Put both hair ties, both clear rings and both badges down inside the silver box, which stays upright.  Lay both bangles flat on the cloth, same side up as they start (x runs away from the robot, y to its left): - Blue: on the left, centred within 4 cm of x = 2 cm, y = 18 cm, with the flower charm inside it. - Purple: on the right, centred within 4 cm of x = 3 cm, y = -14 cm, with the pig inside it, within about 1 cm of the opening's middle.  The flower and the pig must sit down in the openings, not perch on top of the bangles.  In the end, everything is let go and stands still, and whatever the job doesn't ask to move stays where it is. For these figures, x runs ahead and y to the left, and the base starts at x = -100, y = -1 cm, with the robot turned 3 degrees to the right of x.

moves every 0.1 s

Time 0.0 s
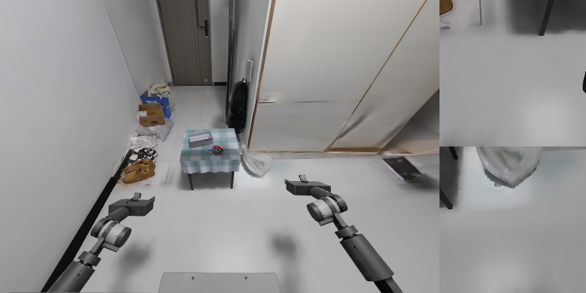C542 R605672370502565576600500498086e610632245 L403688354499568573600502499087e399635230 E500541

L500498502500499499500e497500503 B500500498
R503500500 L495495505498498497500e489498509
R503500500 L494489509496496494500e480496519
R503500501 L493482512494494492500e472493527
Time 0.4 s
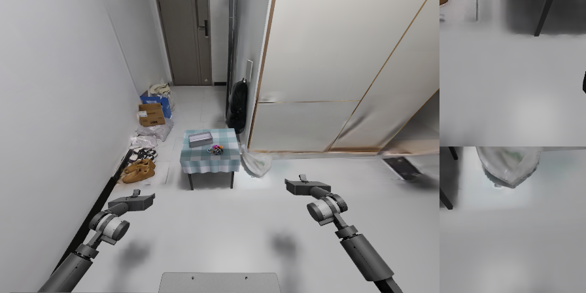C542 R605671370502565576600500498086e610632245 L403685357501572570600493505087e393634236 E500541

R502500501 L492477511491494491500e466488534
L491473507489493491500e461482538
L488471500487492492500e458476539
L483471491485491495500e458470538
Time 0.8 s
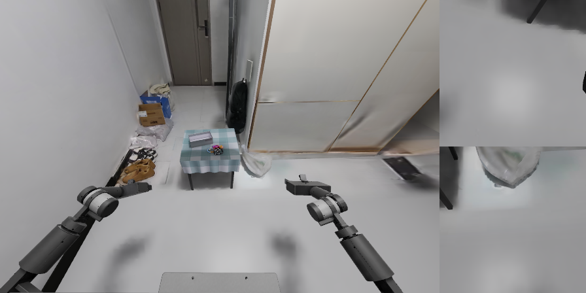C542 R605671370502565576600500498086e610632245 L401673358505583556596481519087e378626252 E500541

L478469483483490498500e459464535
L472469476483490501500e462461531
L468469471484490503500e466461523
L467471469486490505500e471463518
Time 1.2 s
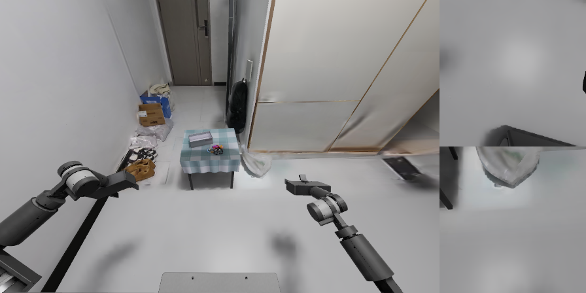C542 R605671370502565576600500498086e610632245 L391660346499594533592488538087e363611264 E500541

L467474470488491506500e476467512
L472480476491493506500e482474508
L482488487495496504500e490484504
L491495495498499502500e496494501
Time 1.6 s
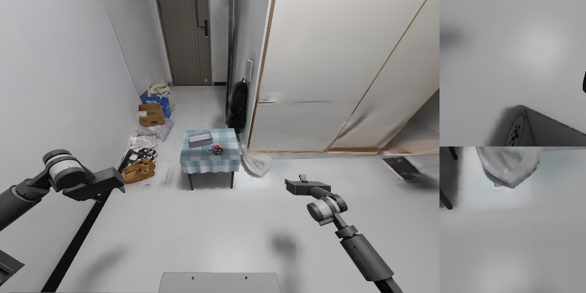C542 R605671370502565576600500498086e610632245 L383653338491597522589498546087e356601267 E500541

L495499499
L495500500
L496500501
L496500500
L496500500
L497500500
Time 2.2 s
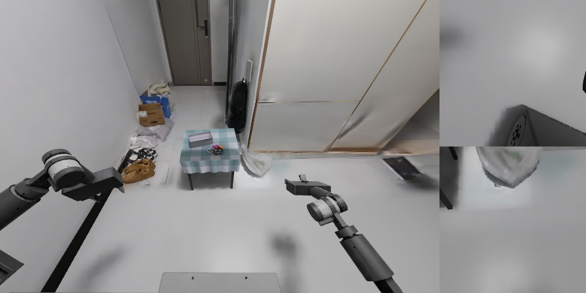C542 R605671370502565576600500498086e610632245 L383653338491597522589498546087e356601268 E500541

hold
hold
B505500497
B510499493
B515499491
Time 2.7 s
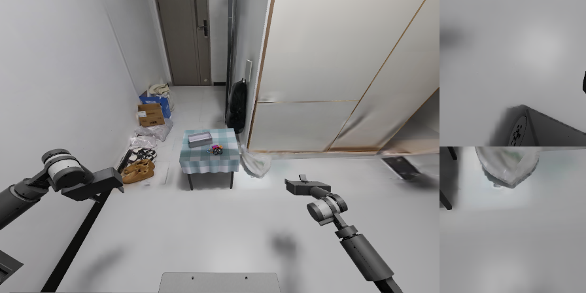C542 R605671371502565576600500497086e610632246 L383653338490597522589498546087e356601268 E500541

B518498490
B519498489
B519497489
B519497489
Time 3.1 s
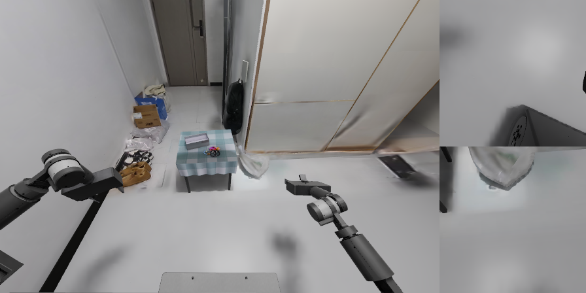C541 R601672370502565576600500498086e607633245 L379653337490597522589498547087e353601267 E500541

B519497489
B519497490
B519498490
B519498490
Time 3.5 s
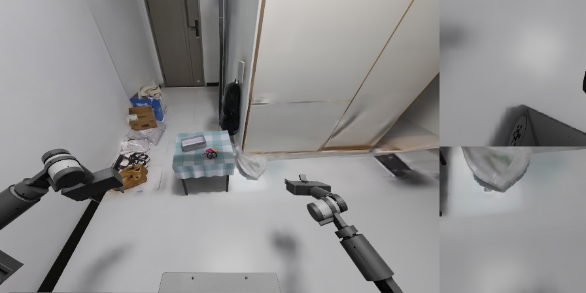C541 R601671371503565576600500496086e604632246 L378652342491597522589498545087e351600272 E500541

B519498489
B519497489
B519497489
B519497489
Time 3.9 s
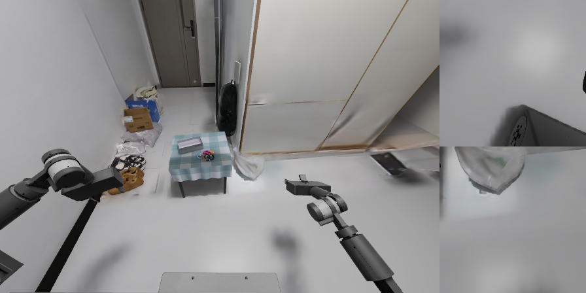C541 R601671373502565576600500497086e606632248 L379652342490597522589498546087e352600272 E500541

B519497490
B519497489
B519497489
B519498489
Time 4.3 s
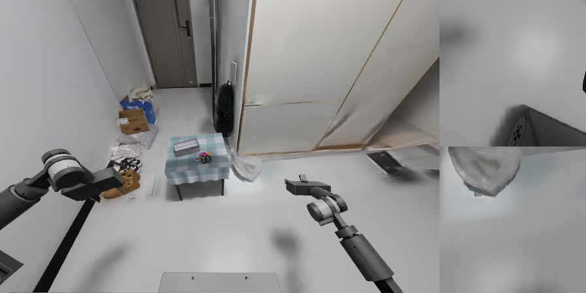C542 R603673374502565576600500498086e609634249 L381654340490597522588498547087e355602269 E500541

B519498489
B519498490
B519497490
B519497490
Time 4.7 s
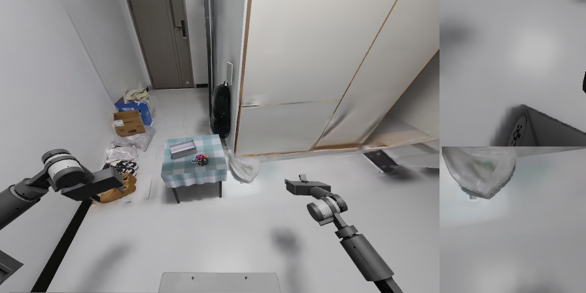C541 R602671372503565576600500497086e606632247 L379652341491597522589498546087e352600271 E500541

B519497489
B519497489
B519498489
B519498489
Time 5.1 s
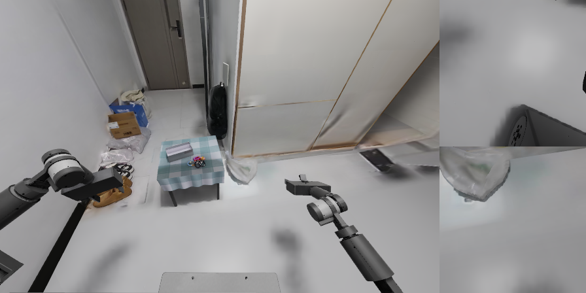C541 R601670371503565576600500497086e606631246 L379652340491597522589498546087e352600270 E500541

B519498489
B519497489
B519497489
B519497490
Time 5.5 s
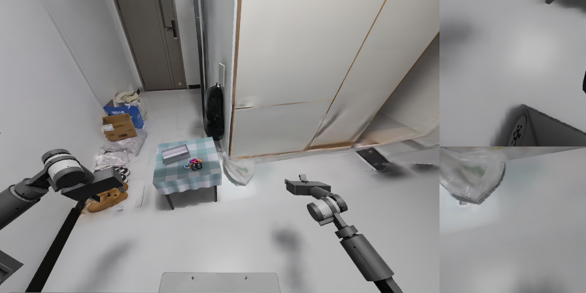C541 R601669372502565576600500497086e606631247 L379651341490597522589498546087e352599271 E500541

B519497490
B519498490
B519498489
B519498489
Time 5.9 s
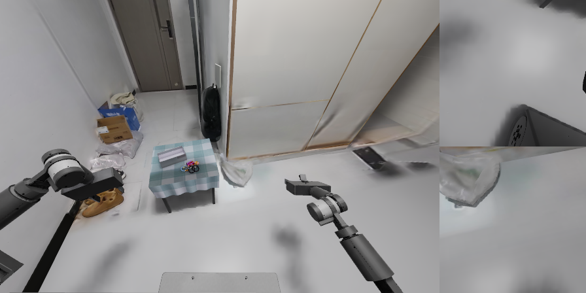C541 R600671369502565576600500497086e605632244 L378653337490597522589498546087e351601267 E500541

B519497489
B519497489
B519497489
B519498489
